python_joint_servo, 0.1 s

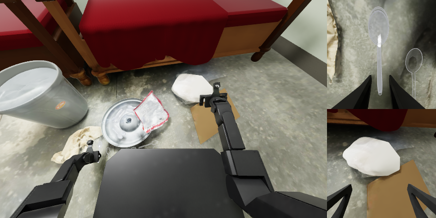R joints -5 8 1 -86 0 1 34, 603 -264 295, 84 -7 -54, 1 -99 14, 99. L joints -8 -26 10 42 20 -19 -32, 285 477 24, 18 2 -98, 17 -99 1, 31. Torso joints 300. Base. Camera 218 25 815, 49 -1 -87, 0 -100 1
right.servo_j([-0.089, 0.146, 0.010, -1.503, -0.007, 0.010, 0.598])
right.gripper.move(0.099)
left.servo_j([-0.137, -0.448, 0.172, 0.740, 0.340, -0.334, -0.559])
left.gripper.move(0.031)
torso.move(0.300)
base.move(0.000, 0.000, 0.000)

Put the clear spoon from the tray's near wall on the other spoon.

left.servo_j([-0.204, -0.449, 0.208, 0.893, 0.378, -0.312, -0.658])
left.gripper.move(0.050)
base.move(0.000, 0.000, -0.001)
